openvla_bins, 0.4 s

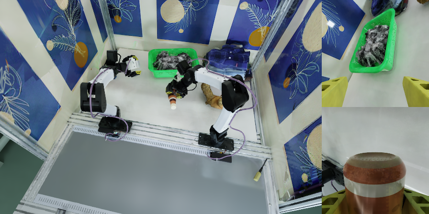R 66 -75 1087, -52 46 72, 85 34 40, 52. L -141 -259 1119, 75 -23 61, 24 97 7, 67. Camera 981, 0 -59 -81

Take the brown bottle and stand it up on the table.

120 65 151 83 135 201 32 169 153 70 173 140 211 181
